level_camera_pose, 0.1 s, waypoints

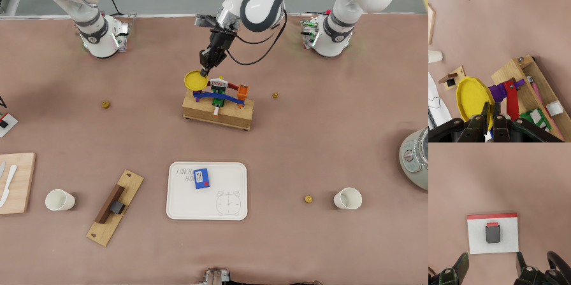R -911 972 448, 0 100 1, 59 0 81, 60. L -48 820 552, -45 76 -47, 57 65 50, 5. Camera 1050, -2 94 33, 100 2 0
R272743362500600501559500581060 L488705388455576453557565550005

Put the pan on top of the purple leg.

R273743362500600500559500581060 L488704387450576458560565546000
